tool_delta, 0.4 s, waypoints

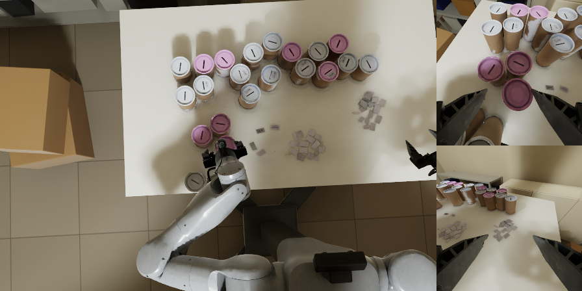R 653 1305 146, -34 56 76, 91 -2 42, 82. L 7 1349 116, -16 87 47, 95 1 32, 83. Camera 1490, 0 100 9, 100 0 0

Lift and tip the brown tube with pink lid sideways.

L503520496499500500500
